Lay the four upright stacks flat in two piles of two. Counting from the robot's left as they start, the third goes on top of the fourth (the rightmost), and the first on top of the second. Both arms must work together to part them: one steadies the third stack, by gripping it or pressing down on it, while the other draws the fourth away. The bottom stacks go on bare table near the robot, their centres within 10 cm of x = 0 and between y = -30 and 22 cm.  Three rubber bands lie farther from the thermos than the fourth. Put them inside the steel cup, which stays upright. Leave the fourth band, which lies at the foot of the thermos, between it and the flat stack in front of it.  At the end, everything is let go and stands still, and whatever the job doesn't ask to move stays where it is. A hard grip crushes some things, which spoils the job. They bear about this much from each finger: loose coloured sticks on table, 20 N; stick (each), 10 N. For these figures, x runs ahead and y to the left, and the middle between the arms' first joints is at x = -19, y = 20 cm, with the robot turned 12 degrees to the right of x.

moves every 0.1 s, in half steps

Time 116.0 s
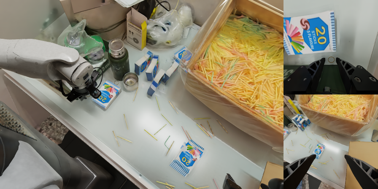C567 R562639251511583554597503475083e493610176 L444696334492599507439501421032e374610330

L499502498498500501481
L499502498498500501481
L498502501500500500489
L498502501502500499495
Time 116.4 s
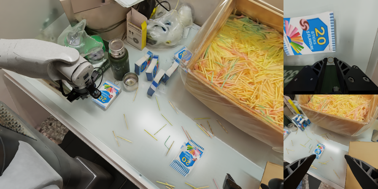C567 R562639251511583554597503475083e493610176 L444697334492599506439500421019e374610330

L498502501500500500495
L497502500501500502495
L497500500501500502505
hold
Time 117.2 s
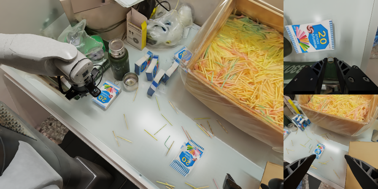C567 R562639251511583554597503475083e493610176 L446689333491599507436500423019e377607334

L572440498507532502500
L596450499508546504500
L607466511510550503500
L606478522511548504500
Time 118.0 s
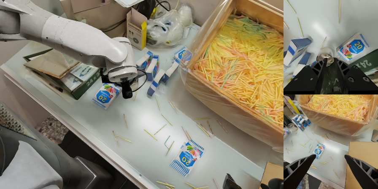C567 R562639251511583554597503475083e493610176 L485678340496597524402500482019e413599346

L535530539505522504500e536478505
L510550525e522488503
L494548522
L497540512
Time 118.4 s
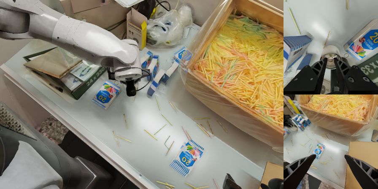C567 R562639251511583554597503475083e493610176 L488687346497597526401500487019e418598346

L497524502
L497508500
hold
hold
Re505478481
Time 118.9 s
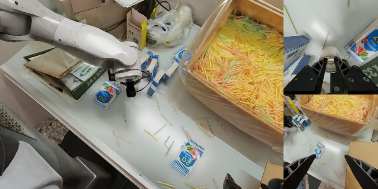C567 R562639251511583555597503475083e494608175 L488689346496597526401500487019e418599346

Re509454463
R499504496e512442457
R499502496e514436459
R499502496e515428458
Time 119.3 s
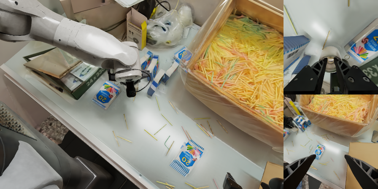C567 R562639251511583555597504476083e495600169 L488689346496597526401500487019e418599346

R501504494e519420460
R500504497e523414462
R499504498e524410466
Re527406469
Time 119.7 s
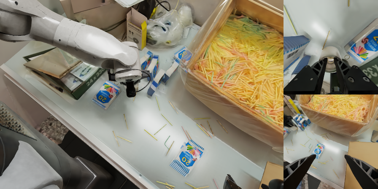C567 R562639250511583554597503476083e498587163 L488689346496597526401500487019e418599346

Re529402475
R500502503e531402481
R498502504e533402487
R499502506e534402494
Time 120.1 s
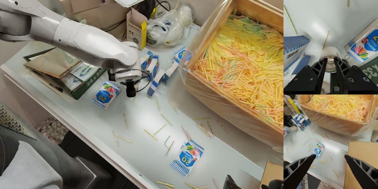C567 R562639250511583554597502476083e502574160 L488689346496597526401500487019e418599346

R499502506e532414498
R499502506
R499500506
R501498507
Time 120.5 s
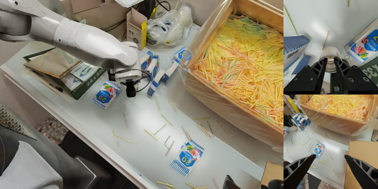C567 R562639250511584554597503476083e504567160 L488689346496597526401500487019e418599346

R501500504
hold
hold
hold
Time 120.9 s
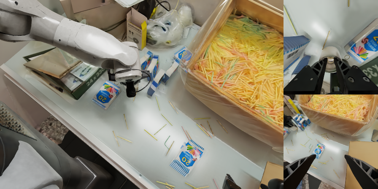C567 R562639251511583554597503475083e505564160 L488689346496597526401500487019e418599346

hold
hold
hold
hold
R501500502500500500467 L500500500500500500514
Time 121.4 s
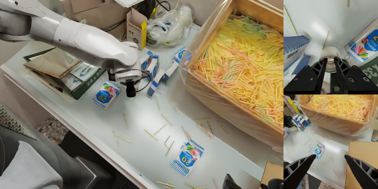C567 R562639251511583554597503475077e505564160 L488689346496597526401500487022e418599346

R500500500500500500467 L500500500500500500506
R500500500500500500480
hold
hold
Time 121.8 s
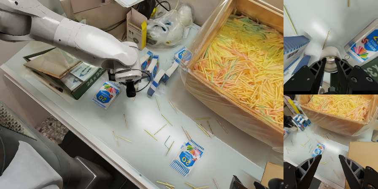C567 R562639251511583554597503475051e506565160 L488689346496597526401500487026e418599346

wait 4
R490510523499510498500 L501480494
R480522546499520496500 L501460489
R457532579502526496500e508588514 L507444489505504496500
R450538595502532496500e524608527 L512438486511510494500
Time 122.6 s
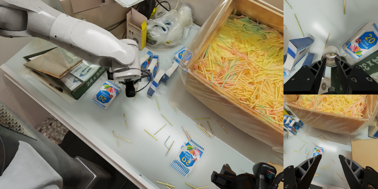C567 R559645260524584549590499457051e508575162 L489681343498596528401501490026e418595347

R444536610504534495500 L521456484524528492500e522454518
R444540610501536494500 L529476485535542486500e529454515
R439544613499536496500e620572599 L530484487539548485500
R437542620499536496500e615592628 L531486484539546485500
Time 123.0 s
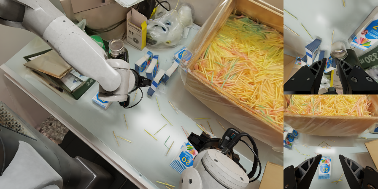C567 R551652279538581544578497437051e518593175 L495675340519585549403510521026e423589349

R437544615494532495500e563632649 L531486481539546485500
R438542622495530494500e505660666 L529488482539546485500
R434532637499522496500e471654675 L531486484539546485500
R437520640503512498500e454616662 L529486485537546486500
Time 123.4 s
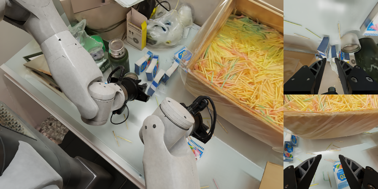C567 R541660300549581532564493423051e518618202 L502673336548565559418509556026e429587348

R452514624502506499500 L529488485537544486500
R459516610500504500500 L530488487539544485500
R458516606500506500500 L532506505528528491500
R457518604500506500500e425524612 L534524527515512496500e491528492
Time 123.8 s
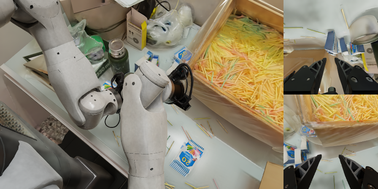C567 R532663323551580530560492420051e501631228 L509672334568547556436501577026e434587346

R455520606501506502500 L523516520506506498500e479526499
R461516606 L503506513
R463516605499504498500 L502498503
R466516603e447478602
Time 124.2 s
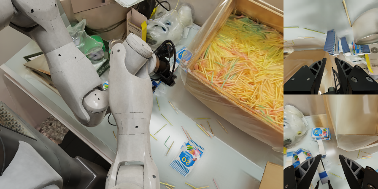C567 R524667344553580529557492418051e495629248 L511674336569546556437500578026e431590345

R491532576e458480570
R514554545498502501500 Le486510501
R525536516 Le486510501
R509508505
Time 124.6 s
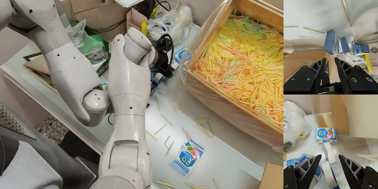C567 R525674352553580528556491418051e492627257 L510674336569546556437500578026e430591346

R500496503
R500498503
hold
hold
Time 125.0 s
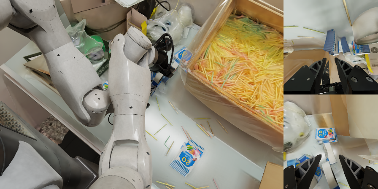C567 R525674353553580528556491418051e492627257 L511674336569546556437500578026e430591346

hold
hold
hold
R506510505507502502500 L497508500500500500475
R512518509512504503500 L499514498500500500475
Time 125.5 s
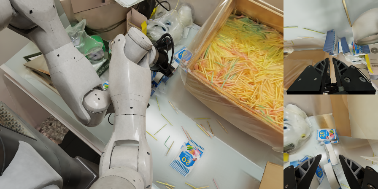C567 R526675354552580531556496417051e492627257 L510675336569546556437500578006e430592345

R522530506508502501500 L499518498500500500488
R522536508506502501500 L499518498
R525536509e502496509 L500518500
R524534512e503494513 L500516500e489520493
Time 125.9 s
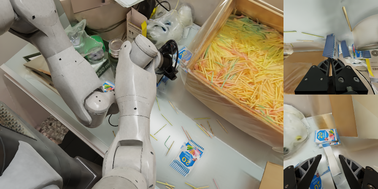C567 R530681357552578533555499416051e494626257 L511678336569545556437500578000e430594344

R514522505 L499510498e489516496
R507506499 L497504500
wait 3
L500504500
L500508500
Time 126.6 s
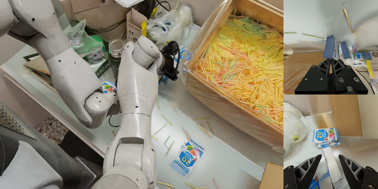C567 R531683357552579533554499416051e494626258 L511679336569545556437500578000e429596344

L500508500
L497506500
L494506499
L494506499
L494506499
L494506499
L494506499
L494506499
L494506499
L494504499
L494504499
L494504499
L496506501
L496506501
L496504501
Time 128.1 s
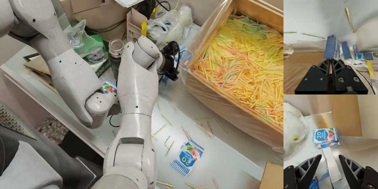C567 R532683357552579533554499416051e494626258 L511679336570545556437500578000e429596344

R500500500500500500460 L496504501
R500500500500500500460 L496504501
R500500500500500500463 L496504501
R497502500500500500476 L497504500
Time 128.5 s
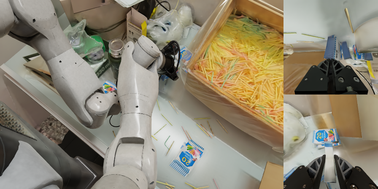C567 R532683357553578533554499416024e494626258 L511679336569545556437500578000e429596344

R497502500500500500477 L497504500
R497502500498498501477 L497504500
L497502500
L497502500
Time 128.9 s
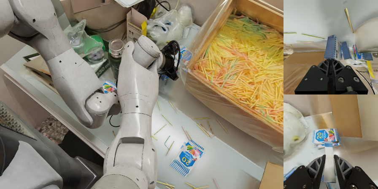C567 R532683357552578533555499416023e494626258 L511679336569545556437500578000e429596344

R498488497 L497502500
R498472497 L497502500
R496444495 L497504500
R494422492 L497502500
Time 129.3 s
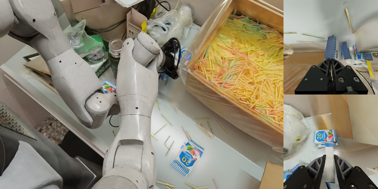C567 R531676355552579532555497417022e493627257 L511679336569545556437500578000e429596344

R487410480 L497502500
R480404468e452514477 L497502500
R476416443506488501490e448522447 L497504500
R472434418506480501490 L497504500
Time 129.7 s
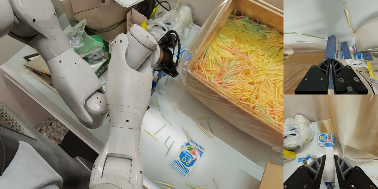C567 R526660346549579536561498420022e486630248 L511679336569545556437500578000e429596344

R479450395502478499490 L497504500
R476452394503476500490
R499468397511490501490 L497502500
R518484400515504503490
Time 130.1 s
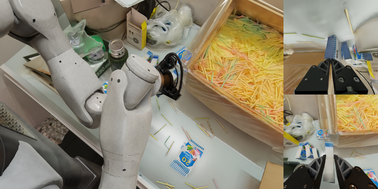C567 R523653325544578545569503428022e484632225 L511679336569545556437500578000e429596344

R546510403521522504490
R565526411528536506490
R578538409528542506490
R581540409527546509490
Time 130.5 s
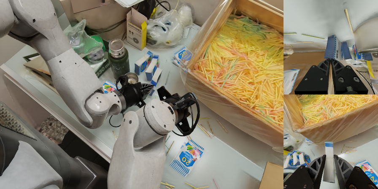C567 R536659307551571548548523415022e485628203 L511679336569545556437500578000e429596344

R584542409527548509490
R584544412529548508490
R585546411529546508490
R586542412530544509490
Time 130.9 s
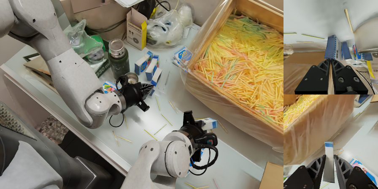C567 R553668291562564545516546413022e477623193 L511679336569545556437500578000e429596344

R593538415532542508490
R596534418533540507490
R597534422532536505490
R595534426534534504490
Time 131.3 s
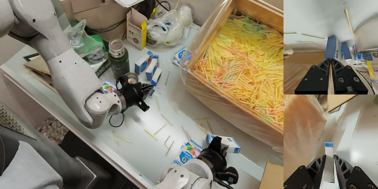C567 R571676275570557543490567427022e472622193 L511679336569545556437500578000e429596344

R566540451521524501490
R535548473508512501490
R512538496 L497500500
R509524498
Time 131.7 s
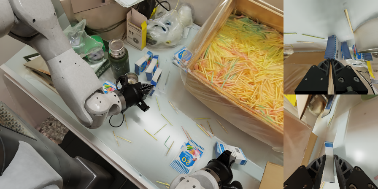C567 R577685270572555541483572433022e473624196 L511679336569545556437500578000e429596344

R505506504
R504498505
hold
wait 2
L498502501
